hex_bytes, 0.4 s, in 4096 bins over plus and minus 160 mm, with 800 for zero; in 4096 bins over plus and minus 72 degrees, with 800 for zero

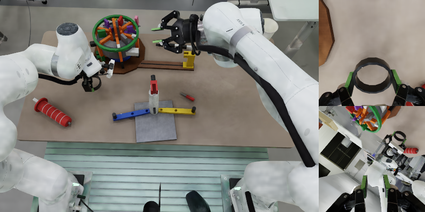R -1 681 600, -85 46 25, 10 61 -78, 31. L -284 975 582, 1 100 0, 2 0 -100, 76. Camera 1036, 1 90 44, 100 -1 0

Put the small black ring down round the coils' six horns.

8008008008008008009F394456C3898047FB7C28E3
